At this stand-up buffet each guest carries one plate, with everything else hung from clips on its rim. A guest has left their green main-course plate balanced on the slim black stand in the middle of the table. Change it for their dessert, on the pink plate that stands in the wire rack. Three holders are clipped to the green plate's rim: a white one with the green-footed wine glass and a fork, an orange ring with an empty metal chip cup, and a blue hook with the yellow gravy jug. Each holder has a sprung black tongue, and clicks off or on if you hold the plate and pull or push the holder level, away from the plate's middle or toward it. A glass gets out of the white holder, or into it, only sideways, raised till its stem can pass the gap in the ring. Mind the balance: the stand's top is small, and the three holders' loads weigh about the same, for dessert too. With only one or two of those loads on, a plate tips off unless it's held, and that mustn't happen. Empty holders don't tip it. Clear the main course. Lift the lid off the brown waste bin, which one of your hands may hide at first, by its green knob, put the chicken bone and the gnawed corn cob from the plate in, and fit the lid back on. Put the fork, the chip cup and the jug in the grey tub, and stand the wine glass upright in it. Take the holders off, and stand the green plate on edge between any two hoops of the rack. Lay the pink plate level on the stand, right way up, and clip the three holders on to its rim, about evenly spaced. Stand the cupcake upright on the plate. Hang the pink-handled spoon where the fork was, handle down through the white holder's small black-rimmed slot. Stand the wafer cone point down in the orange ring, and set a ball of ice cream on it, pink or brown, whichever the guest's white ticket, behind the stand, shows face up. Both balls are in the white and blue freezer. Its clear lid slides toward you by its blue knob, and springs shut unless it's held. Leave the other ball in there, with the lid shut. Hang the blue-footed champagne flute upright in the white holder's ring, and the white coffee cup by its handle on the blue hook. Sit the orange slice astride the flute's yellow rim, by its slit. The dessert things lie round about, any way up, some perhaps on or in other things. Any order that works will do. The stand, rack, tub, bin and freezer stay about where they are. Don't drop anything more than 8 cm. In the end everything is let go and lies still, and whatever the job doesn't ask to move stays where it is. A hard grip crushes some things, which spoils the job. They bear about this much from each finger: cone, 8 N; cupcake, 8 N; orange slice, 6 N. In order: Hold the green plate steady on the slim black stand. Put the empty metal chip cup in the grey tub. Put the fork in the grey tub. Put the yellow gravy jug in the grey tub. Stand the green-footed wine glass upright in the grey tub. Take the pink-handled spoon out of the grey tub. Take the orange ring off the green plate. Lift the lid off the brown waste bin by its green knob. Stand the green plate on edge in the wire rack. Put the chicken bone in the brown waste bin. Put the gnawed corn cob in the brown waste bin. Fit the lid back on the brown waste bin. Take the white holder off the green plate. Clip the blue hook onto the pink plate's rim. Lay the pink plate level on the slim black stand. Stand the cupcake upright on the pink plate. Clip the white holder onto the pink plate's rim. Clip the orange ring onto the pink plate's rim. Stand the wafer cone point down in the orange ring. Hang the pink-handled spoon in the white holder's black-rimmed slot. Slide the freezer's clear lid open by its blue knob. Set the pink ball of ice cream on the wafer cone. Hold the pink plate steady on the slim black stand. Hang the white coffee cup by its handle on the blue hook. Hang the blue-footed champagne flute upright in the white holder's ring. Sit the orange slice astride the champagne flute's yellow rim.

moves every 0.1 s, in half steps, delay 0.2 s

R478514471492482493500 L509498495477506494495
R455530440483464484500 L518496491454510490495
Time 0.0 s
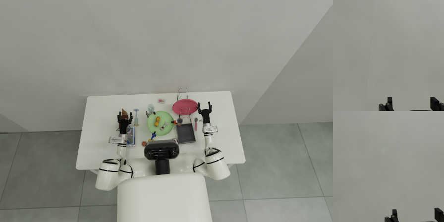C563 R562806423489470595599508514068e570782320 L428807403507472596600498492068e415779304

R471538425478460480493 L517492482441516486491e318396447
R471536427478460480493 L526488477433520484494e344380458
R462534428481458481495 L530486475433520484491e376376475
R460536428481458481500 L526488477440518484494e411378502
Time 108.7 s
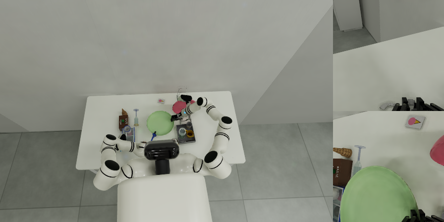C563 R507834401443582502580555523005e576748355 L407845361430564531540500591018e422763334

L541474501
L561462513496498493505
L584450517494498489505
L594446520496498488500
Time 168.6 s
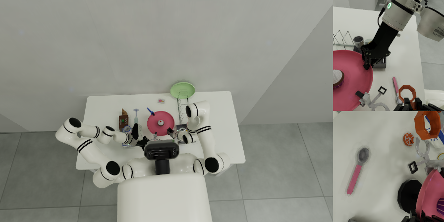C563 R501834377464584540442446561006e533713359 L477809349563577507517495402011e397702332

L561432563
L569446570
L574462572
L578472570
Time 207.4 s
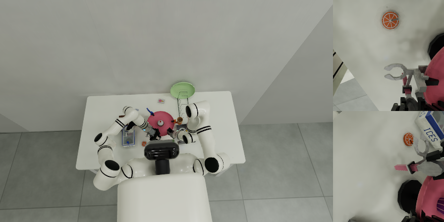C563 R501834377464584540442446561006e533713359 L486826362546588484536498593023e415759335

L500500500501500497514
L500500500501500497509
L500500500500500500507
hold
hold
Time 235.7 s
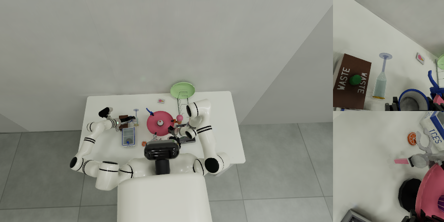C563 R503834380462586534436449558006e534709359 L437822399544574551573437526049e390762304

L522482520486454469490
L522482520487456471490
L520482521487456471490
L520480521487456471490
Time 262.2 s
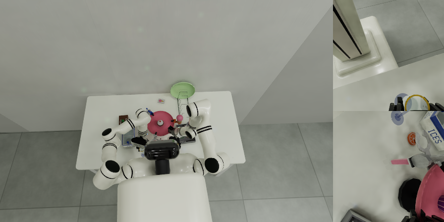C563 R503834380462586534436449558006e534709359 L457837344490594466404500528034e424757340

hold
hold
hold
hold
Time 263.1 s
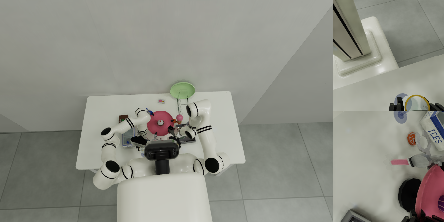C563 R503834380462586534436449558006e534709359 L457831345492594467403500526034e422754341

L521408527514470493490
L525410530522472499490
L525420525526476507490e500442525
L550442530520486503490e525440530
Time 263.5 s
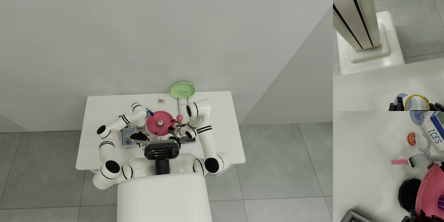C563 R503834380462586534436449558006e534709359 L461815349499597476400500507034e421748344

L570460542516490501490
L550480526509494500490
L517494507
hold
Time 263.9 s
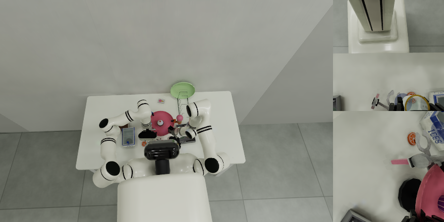C563 R503834380462586534436449558006e534709359 L472807355499599488400499498034e425740348

hold
hold
L499498473488498499490
L502498444478498496490
L500512448476500493490
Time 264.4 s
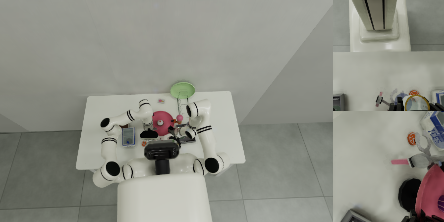C563 R503834380462586534436449558006e534709359 L472806353499599485400499497034e426741348

L495526464480500492490e478510493
L494544485485498497490e485510492
L492556502487500498490
L500560513491498505490
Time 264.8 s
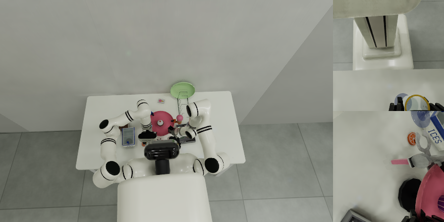C563 R503834380462586534436449558006e534709359 L471811346503595470400502498034e425743347

L506560520495498512490
L515532528498502505490
L516508535
L516498539
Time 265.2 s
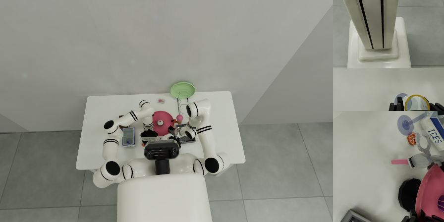C563 R503834380462586534436449558006e534709359 L472822350499594466400498498034e431745347

L515498537
L509498522
L507500512
L507504512
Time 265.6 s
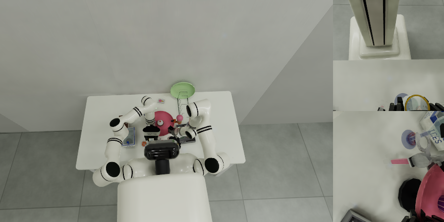C563 R503834380462586534436449558006e534709359 L474822357499594466400498498034e437742348

L507506510
L506508506
L504514503
L502518504
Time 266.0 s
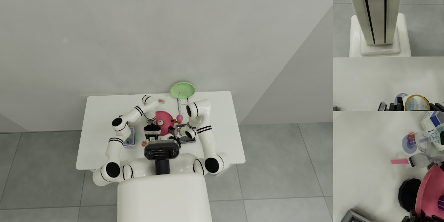C563 R503834380462586534436449558006e534709359 L475823358499594466400499498034e440742349

L501516502
L500514500
L502508499
L500510500
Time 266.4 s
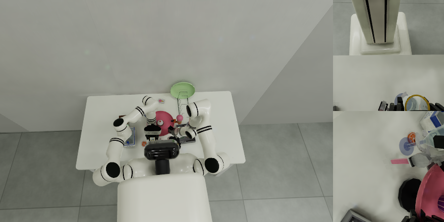C563 R503834380462586534436449558006e534709359 L475826359499594466400498498034e441742348

L500512500
L500514500
L500508500
hold
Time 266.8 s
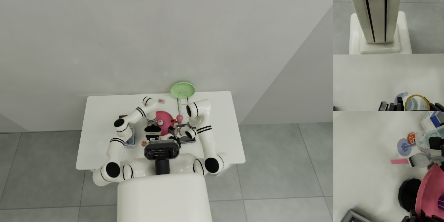C563 R503834380462586534436449558006e534709359 L475828359499594466400499498034e442743348

hold
hold
L500504500
L500506500
L499504498501498502516
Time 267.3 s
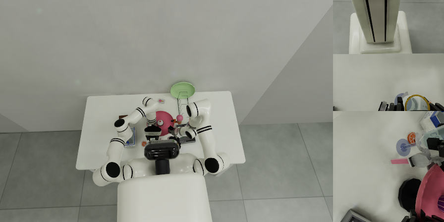C563 R503834380462586534436449558006e534709359 L475829359499594466400499498034e442744348

L499502498501498502516
L500500500500502500514
hold
hold
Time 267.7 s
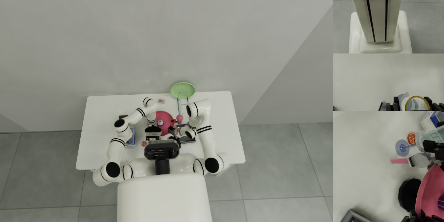C563 R503834380462586534436449558006e534709359 L475829359499594466400498497049e442744348

hold
hold
L501482506
L500464513
L500450521502500499500
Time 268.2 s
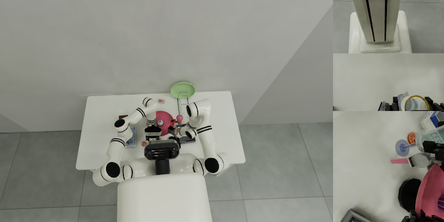C563 R503834380462586534436449558006e534709359 L475828359499594466400498498049e442743348

L499446523505502497500
L495454525512508493500
L491464525520512491500
L478478527526518489500
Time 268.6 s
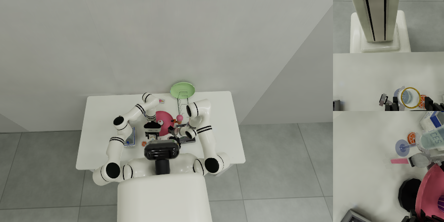C563 R503834380462586534436449558006e534709359 L475818364500596471400500501049e438739349

L470488534531522486500
L453518536528524485500
L441542538525526487500
L438566524523524492500
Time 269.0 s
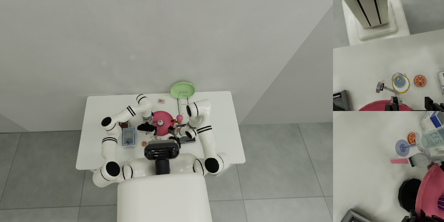C563 R503834380462586534436449558006e534709359 L470817370506599490402508520049e423741347

L444578509520526494500
L456588485519532497500
L464592474520534499500e452564435
L478592458517536502500e464564431
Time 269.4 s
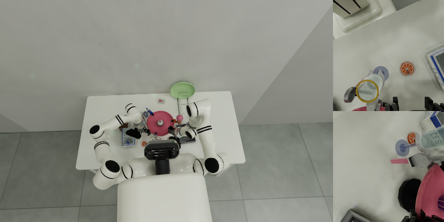C563 R503834380462586534436449558006e534709359 L459832372510599505409507542049e409750337

L485590449518532504500
L496552466509520500500
L498516488
L500500504
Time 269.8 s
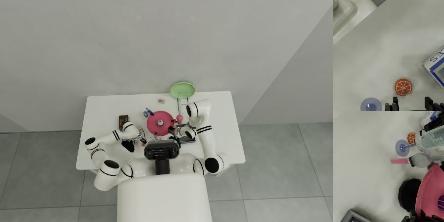C563 R503834380462586534436449558006e534709359 L455848364511599513421500562049e403759327

hold
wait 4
L500514500
L504528500
L506540499
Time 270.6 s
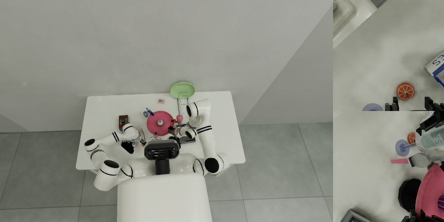C563 R503834380462586534436449558006e534709359 L455849365511598514421500561049e402760326

L508542502
L505538502
L507532501
L504518500500502500495
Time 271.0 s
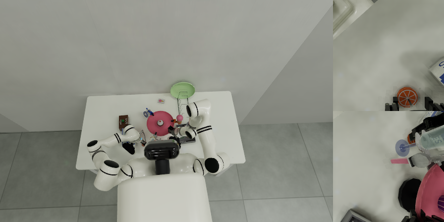C563 R503834380462586534436449558006e534709359 L456857365511598514421500561049e405763325

L504506498500502500495
L501500497500500500495
L501500497
hold
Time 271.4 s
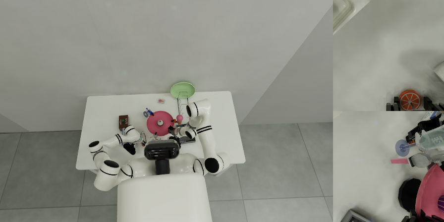C563 R503834380462586534436449558006e534709359 L456859366511598514421500561044e406764325

hold
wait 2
L502500499500500500495
L502500499500500500495
L500500500500500500495
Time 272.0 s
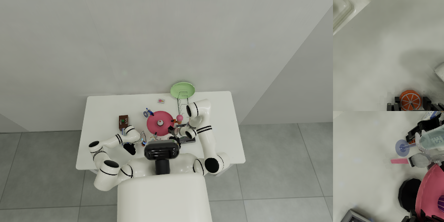C563 R503834380462586534436449558006e534709359 L456859365511598514421500562041e406764324

hold
hold
hold
hold
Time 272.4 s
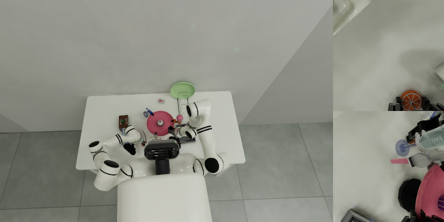C563 R503834380462586534436449558006e534709359 L457859365511598514421500562038e405764325

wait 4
L500480500
L502458499
L505454497495496496500
L504462491492494493500
L508454477483484482500
L514444467476474472500
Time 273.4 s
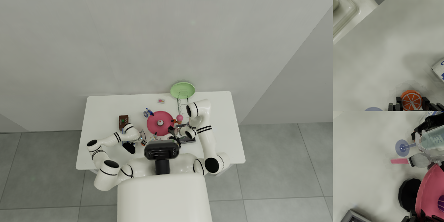C563 R503834380462586534436449558006e534709359 L457851364513599510420504559038e403761325

L513438461471468466500
L515434456467466463500
L514438463467462463500
L515442469468460465500
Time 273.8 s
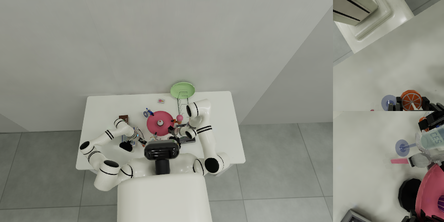C563 R503834380462586534436449558006e534709359 L461839356536593496414535537038e396759320

L516446475469460467500
L517448482469460467500
L516452492470458468500e494522454
L516454496470456468500e499526451
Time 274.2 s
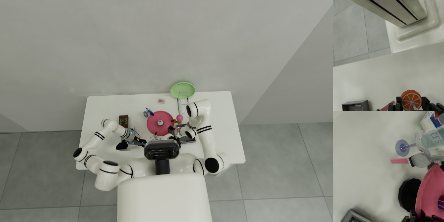C563 R503834380462586534436449558006e534709359 L465827351560579490421561501038e392760312

L520458499470456468500
L519462501470456468500
L520468508470458468500
L519474510469458467500
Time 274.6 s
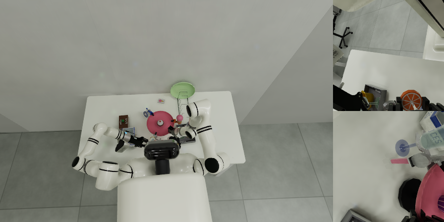C563 R503834380462586534436449558006e534709359 L468818350579562497441572464038e391764303

L518478513468460465500
L518482513468460465500
L518488517469462462500
L518496517468462460500
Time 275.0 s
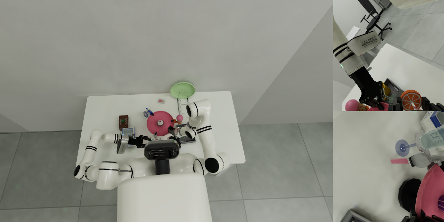C563 R503834380462586534436449558006e534709359 L472813353590542510474570434038e395770294

L518500517468464460500
L517502520468466460500
L511500512481480476500
L506498503495494491500e517510493
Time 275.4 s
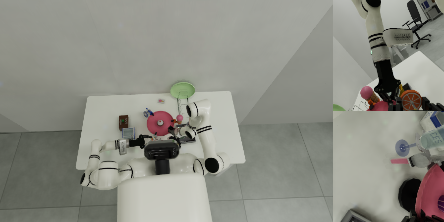C563 R503834380462586534436449558006e534709359 L475813357594520527512554417038e401775287

L501496502
hold
hold
hold
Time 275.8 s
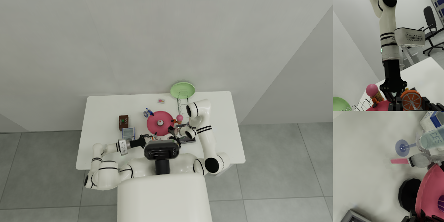C563 R503834380462586534436449558006e534709359 L476813357594517529516552416038e404777287

L499508498498504496500
L496516497496508493500
L498514501497506495500
L501510502
L503506501
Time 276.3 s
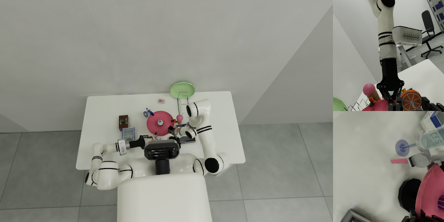C563 R503834380462586534436449558006e534709359 L475816356596515525515550415038e405778290

hold
hold
hold
hold
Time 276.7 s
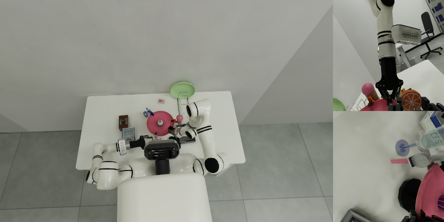C563 R503834380462586534436449558006e534709359 L475817356596515525515550415038e405778292

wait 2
L500504500
L497510499503498501500
L500510500
L499512498
L498514501
L500508500
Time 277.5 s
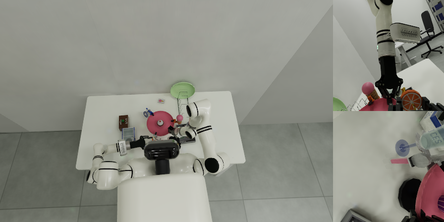C563 R503834380462586534436449558006e534709359 L475819356595515526515551415038e406778292

hold
hold
hold
hold
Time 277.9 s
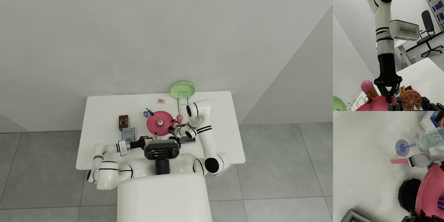C563 R503834380462586534436449558006e534709359 L475820357595515526515551415038e406778293

R500500500500500500514 L500500500500500500506
R500500500500500500512 L500500500500500500506
R500500500500500500509
hold
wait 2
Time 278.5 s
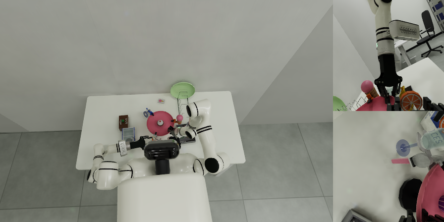C563 R503834379462586533436449558017e534708358 L475820356595515526515551415043e406778293

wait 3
R508482494 L479498495
R516464487 L460494489
R521456489 L451492488
R520456491 L451490485
R519470490 L461490482
R518480491 L470486482
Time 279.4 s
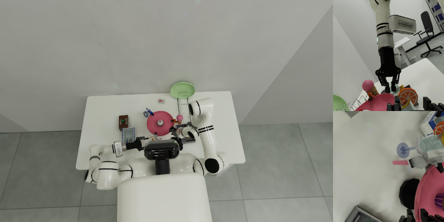C563 R507827375462587533436450558017e537703358 L467818354596514526515551415043e403776291

R531490477 L472474468
R541496467 L468462456
R526500477 L478478471
R506498494 L491494491
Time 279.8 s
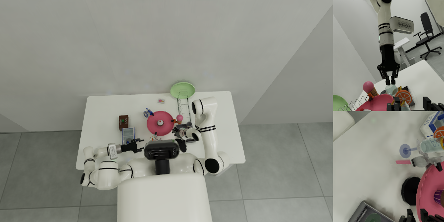C563 R513824370462586533436449558017e539701357 L461812347596514526515551415043e400774287

R499498503
hold
hold
hold
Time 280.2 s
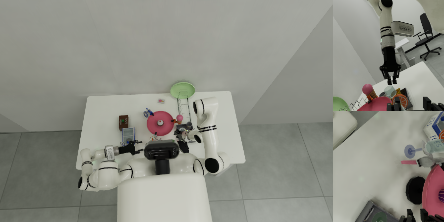C563 R513824370462586533436449558017e541702358 L460812346596514526515551415043e398773283

hold
hold
hold
hold
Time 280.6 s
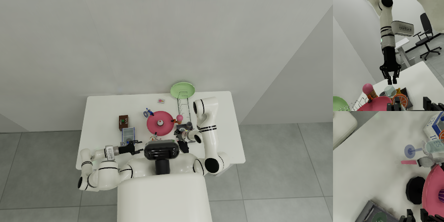C563 R514824370462586533436449558017e541702358 L460812346595515526515551415043e398773283

hold
hold
hold
hold
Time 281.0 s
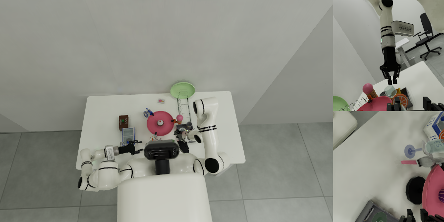C563 R514824370462586533436449558017e541702358 L460812346595515526515551415043e398773283

hold
hold
hold
hold
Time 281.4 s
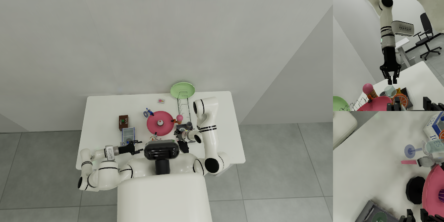C563 R514824370462586533436449558017e541702358 L460812346595515526515551415043e398773283

done
